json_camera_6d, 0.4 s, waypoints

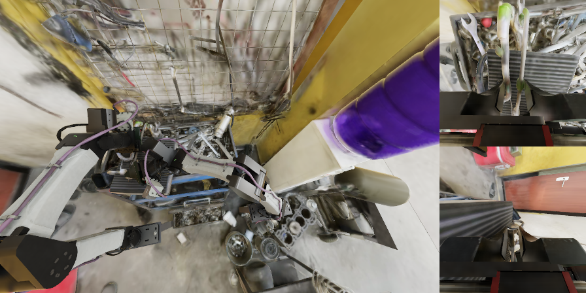R -352 118 546, -81 58 3, -31 -40 -86, 25. L -367 2 608, -7 -10 99, 100 -2 7, 45. Camera 731, 8 -42 -90
{"right": {"position": [-0.352, 0.118, 0.546], "rotation": [0.491, 0.709, -0.506, -0.314, -0.398, -0.862], "gripper": 0.025}, "left": {"position": [-0.367, 0.002, 0.608], "rotation": [-0.017, -0.994, -0.106, 0.997, -0.024, 0.069], "gripper": 0.045}}

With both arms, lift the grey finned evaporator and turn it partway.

{"right": {"position": [-0.356, 0.122, 0.549], "rotation": [0.487, 0.702, -0.520, -0.330, -0.404, -0.853], "gripper": 0.000}, "left": {"position": [-0.367, 0.002, 0.608], "rotation": [-0.017, -0.994, -0.106, 0.997, -0.024, 0.069], "gripper": 0.000}}
